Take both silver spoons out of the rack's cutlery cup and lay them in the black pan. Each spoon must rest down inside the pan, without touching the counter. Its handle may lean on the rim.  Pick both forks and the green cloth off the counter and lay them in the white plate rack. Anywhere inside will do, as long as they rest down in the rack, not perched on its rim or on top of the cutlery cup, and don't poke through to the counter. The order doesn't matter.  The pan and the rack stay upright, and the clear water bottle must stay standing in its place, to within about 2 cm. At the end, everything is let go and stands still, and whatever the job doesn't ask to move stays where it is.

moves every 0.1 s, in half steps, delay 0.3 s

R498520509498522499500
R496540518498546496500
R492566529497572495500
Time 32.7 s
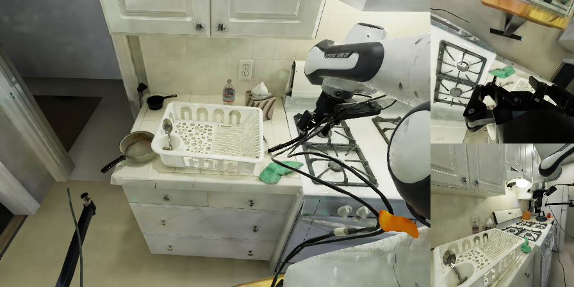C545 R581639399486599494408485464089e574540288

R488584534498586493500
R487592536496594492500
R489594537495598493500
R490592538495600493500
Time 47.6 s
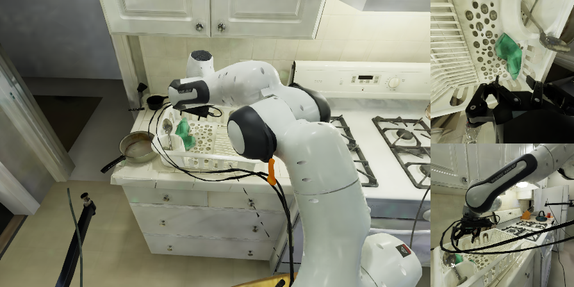C545 R478673469482595525404478516077e537578350

R679492448484532495491
R675486450485532496495
R671484452485532496489
R670482453484534498494
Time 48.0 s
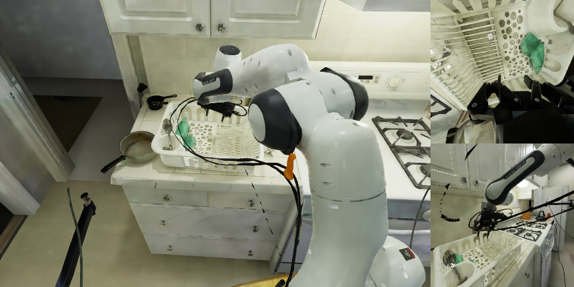C545 R506671464488597520407482531067e546566344

R668480455486534499489
R668480459486534499495
R666488461484536498491
R662498463484538498495
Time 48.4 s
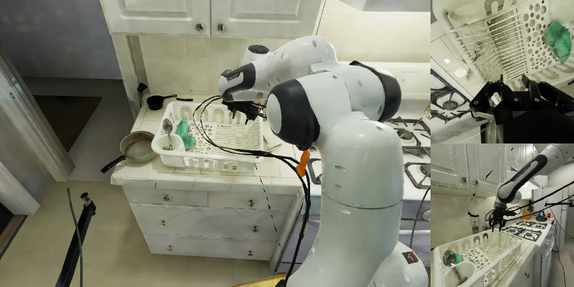C545 R533671459492598516412486546055e554561340

R637536468481546498493
R614572475480552497500
R570590486480548497500
R538598500482542496500
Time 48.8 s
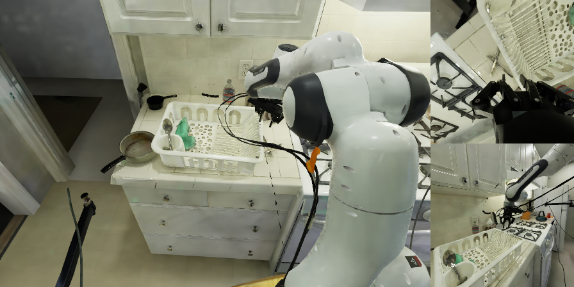C545 R559671454496599511421490561046e560558338

R515582510488532496500
R509560520491524495500
R509534527497518495500
R508520532498514496500
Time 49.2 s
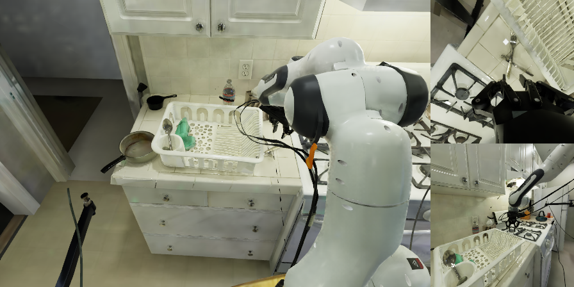C545 R571683448498600503436496576044e561561342

R506508531501512496500
R506502528501508496500
R507498526501508496500
R506498525501506496500
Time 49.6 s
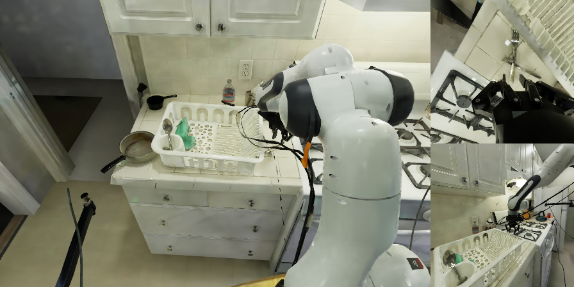C545 R572690448498600499441499581044e561565346

R506498525501506496500
R506498525501506496500
R504500521
R502502514
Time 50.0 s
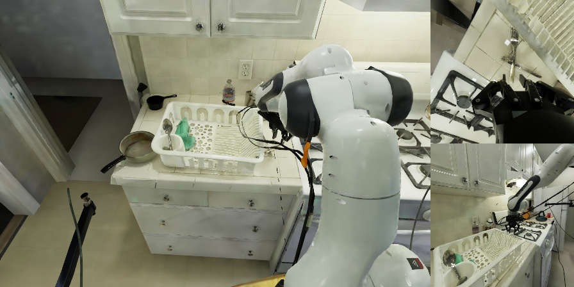C545 R572690448498600500442499582044e560565346

R499502507
R500502500
R501498496
R501496493
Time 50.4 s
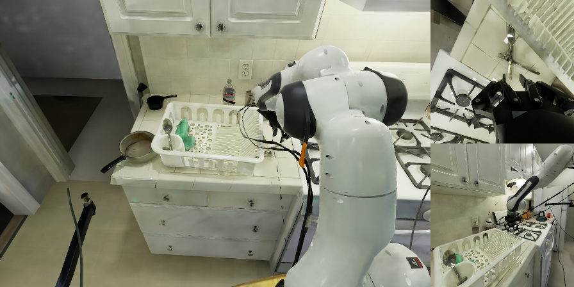C545 R572690452500600501444499583044e560567347

R501496493
R499496494
R498496496
R498496496
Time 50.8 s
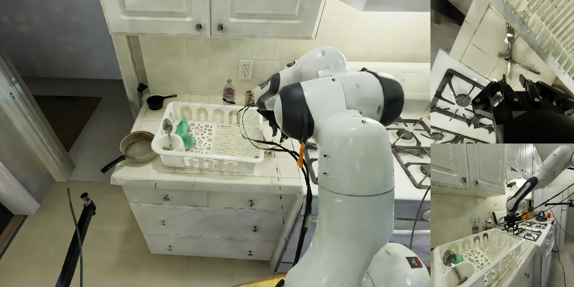C545 R573690452500600500444500583044e559567348

R498496496
R498496496
R500526497499498502491
R498556496499498502491
R500580497500498500488
R499596502502498501495
R499586507504498501495
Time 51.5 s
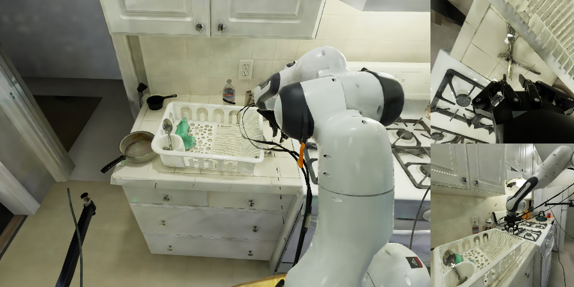C545 R573691451500600500444501583038e559568348

R499572512
R500550513506498502500
R500534516506498502500
R501532511
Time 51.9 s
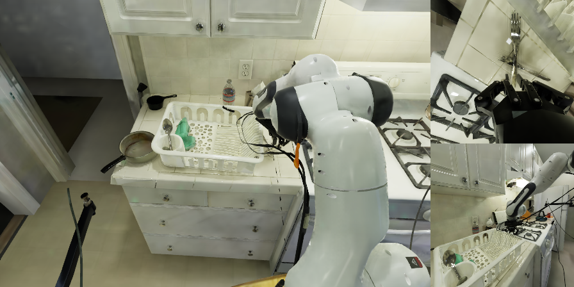C545 R572701449501600497445503583029e558572351

R501534511
R501534511
R501536511
R501536511503496502472
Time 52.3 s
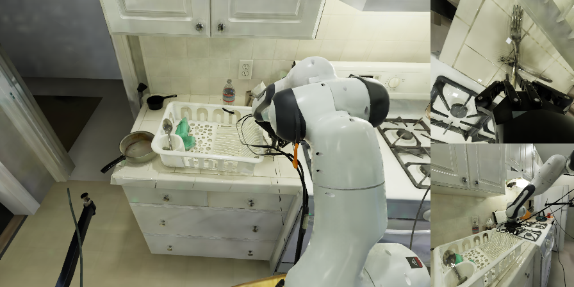C545 R572703450501600498445502584028e558573352

R501536511503496502472
R503536510503496502475
R505536507503496502486
R505536504503498502494e507518513
